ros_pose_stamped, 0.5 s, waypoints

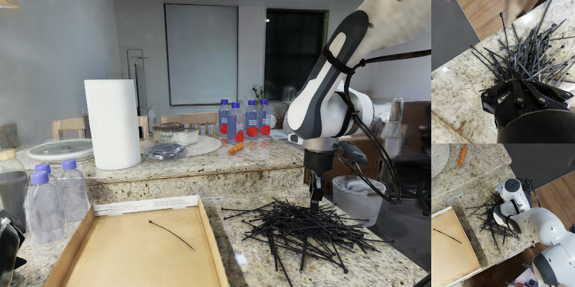R 466 -120 48, 0 0 -100, -75 67 1, 3. Camera 1 412 399, 87 -42 -25, -44 -90 -1
pose: {position: {x: 0.4661, y: -0.1195, z: 0.0482}, orientation: {x: 0.408, y: -0.913, z: -0.003, w: 0.000}}
gripper: {position: 0.0031}

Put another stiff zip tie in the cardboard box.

pose: {position: {x: 0.5000, y: 0.0009, z: 0.1729}, orientation: {x: 0.409, y: -0.912, z: 0.001, w: 0.001}}
gripper: {position: 0.0000}
